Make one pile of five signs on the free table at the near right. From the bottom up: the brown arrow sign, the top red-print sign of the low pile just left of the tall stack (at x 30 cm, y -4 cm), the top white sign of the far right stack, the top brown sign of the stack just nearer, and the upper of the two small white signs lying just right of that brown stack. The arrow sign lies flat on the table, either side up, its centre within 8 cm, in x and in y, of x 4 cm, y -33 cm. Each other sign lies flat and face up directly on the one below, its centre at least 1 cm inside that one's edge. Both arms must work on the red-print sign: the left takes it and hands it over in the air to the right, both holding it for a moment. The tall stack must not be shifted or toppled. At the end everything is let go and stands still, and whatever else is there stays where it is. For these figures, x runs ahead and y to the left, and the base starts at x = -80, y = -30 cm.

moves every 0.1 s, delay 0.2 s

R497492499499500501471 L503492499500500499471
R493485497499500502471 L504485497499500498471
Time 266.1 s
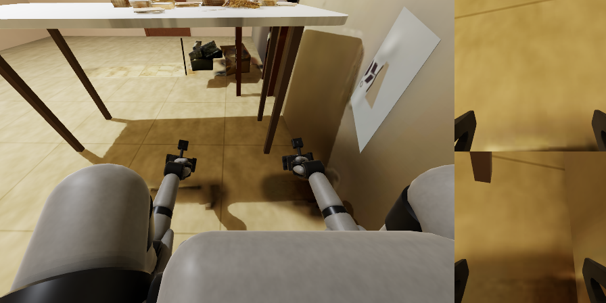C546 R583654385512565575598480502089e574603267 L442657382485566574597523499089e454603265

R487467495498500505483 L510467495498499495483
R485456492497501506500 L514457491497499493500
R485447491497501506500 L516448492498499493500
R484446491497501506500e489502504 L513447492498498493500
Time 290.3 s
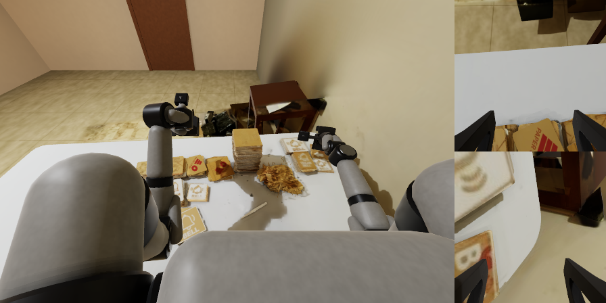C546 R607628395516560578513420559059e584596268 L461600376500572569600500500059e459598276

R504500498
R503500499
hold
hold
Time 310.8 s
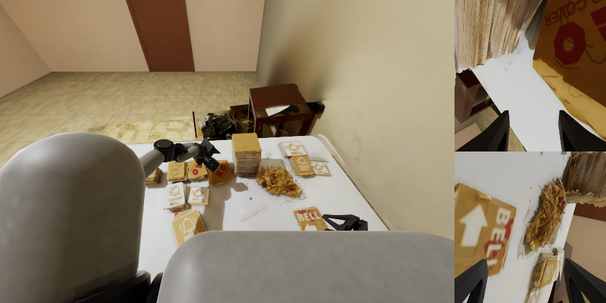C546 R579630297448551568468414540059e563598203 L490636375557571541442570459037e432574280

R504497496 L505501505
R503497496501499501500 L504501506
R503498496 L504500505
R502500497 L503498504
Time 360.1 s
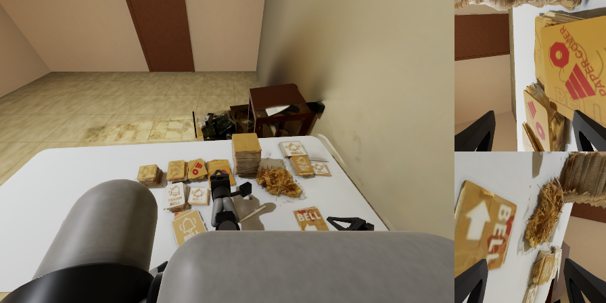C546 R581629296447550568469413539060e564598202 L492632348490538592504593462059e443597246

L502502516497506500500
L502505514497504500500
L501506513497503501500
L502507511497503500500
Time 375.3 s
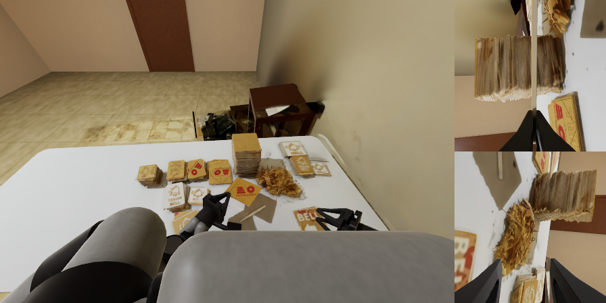C546 R569622304431535564484407534037e573596203 L506626322561520577495598479002e421580232

R486491512500497506500e503505510 L524485506498505496498
R482489514500496508500e502506512 L531486504496507495498
R478486517501495510500 L536482505495508494498
R484489514501497507500 L528484506497506495498
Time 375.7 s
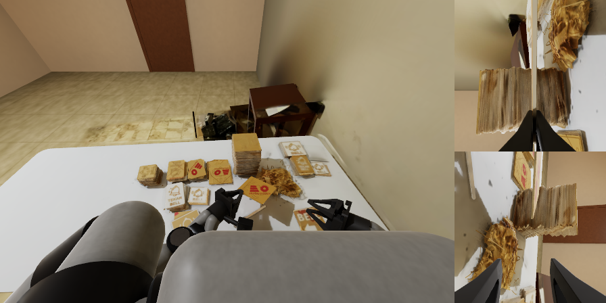C546 R561617309424526559493405532037e577597206 L518622322569521569498596473002e425584234

R489493511500498505500 L523486505498505496498
R489498510499499503500 L512492504499503498498e501500513
R488502511 L504495503e497496512
R486504511 L498497504
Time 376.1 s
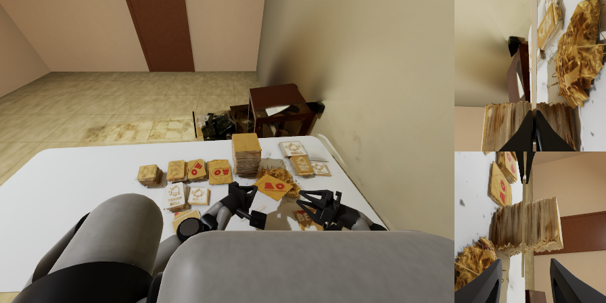C546 R556613313420517557500405530037e578599210 L528618323576521562500595468002e428587237

R487503510 L498499503
R489501509
R492501508e487507507 L499498502e496495508
R495500506e489506506 L500497502e496494510
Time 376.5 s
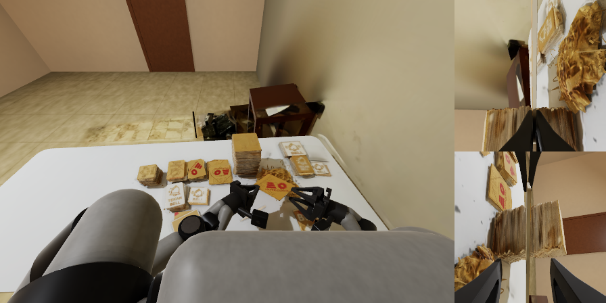C546 R551615316419518556500405531037e576601212 L528617323575521562499595469002e427586239

R494499505 L499498502
R493500504
R492501504
R493502505
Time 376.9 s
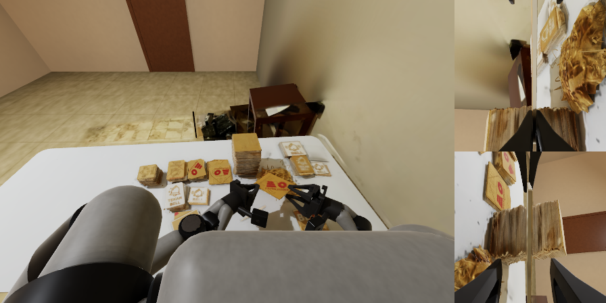C546 R549615318420518557500405531037e573603214 L528617324576520562500595470002e426585241

R494501504 Le496494508
R496500503 Le496494508
R499500502
R499500502
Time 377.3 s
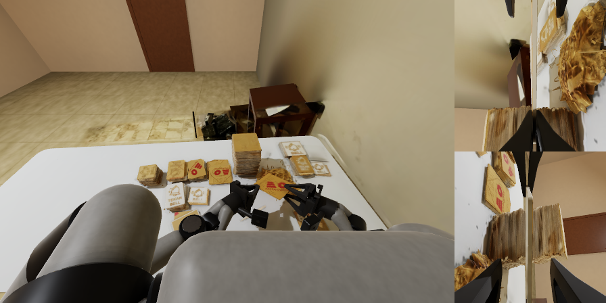C546 R548616319420518557500405530037e572603215 L528617323576520562500595469002e426585242

hold
hold
hold
hold
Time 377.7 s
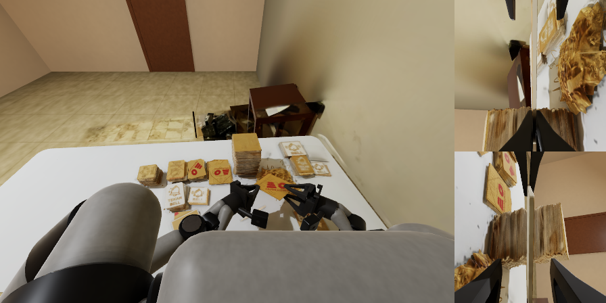C546 R548616319420519557500405531037e572603215 L528617324576520562500595469002e425584243

hold
hold
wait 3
R500500500500500500463
R500500500500500500463
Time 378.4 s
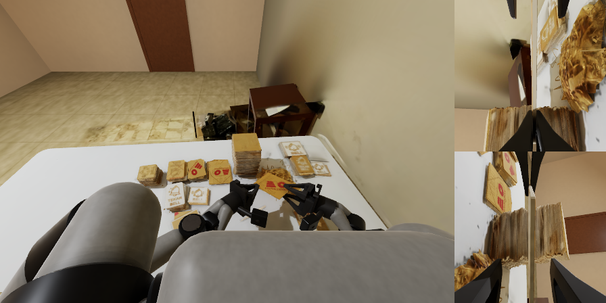C546 R547616320420519557500405531037e571603215 L528617324575520563500595470002e425584243

R500500500500500500477
hold
hold
hold
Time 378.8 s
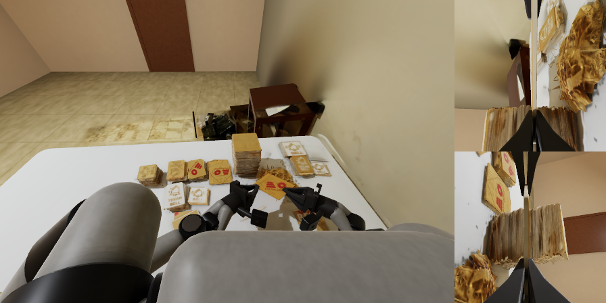C546 R547616320420518557500405531002e571604215 L527617324575520563500595469002e425584243

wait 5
L500499500500500500539
L499499499500500500539
L499499499500500500529
R500498500 L499499499500500500509
L494498495
L490497491e488483504
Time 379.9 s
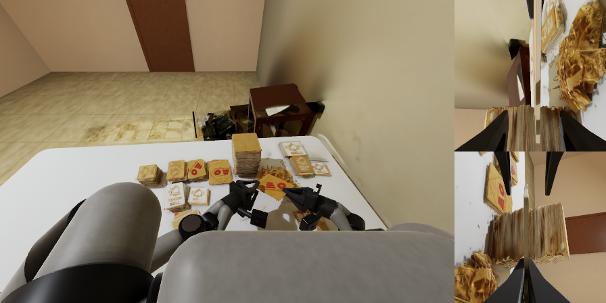C546 R547616320420519557499405531003e571604215 L527617324575520563500595469039e424583243

L481497483e480472503
L475497477
L481498483
R506501497500501498498 L487502488
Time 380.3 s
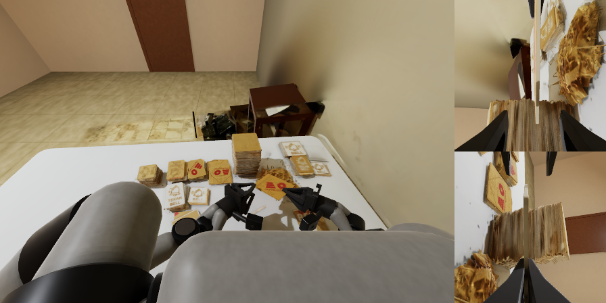C546 R547616320420519557499405531003e571603215 L522615319575519563501595470039e420577244

R512502493500501496498 L488500490
R523506487500503492498 L491499493
R528508482500503490498e498495488 L496501497
R526507483499503491498
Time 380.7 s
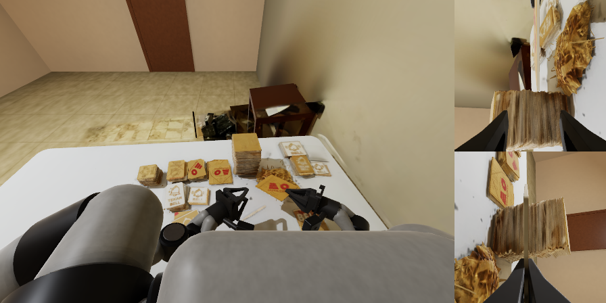C546 R552617318422523559496405531003e571603213 L516615314576520562500595469039e415569244

R525508484499503492498 Le500496505
R528510482499503490498 Le500496506
R530510481499504490498
R531510481499505490498
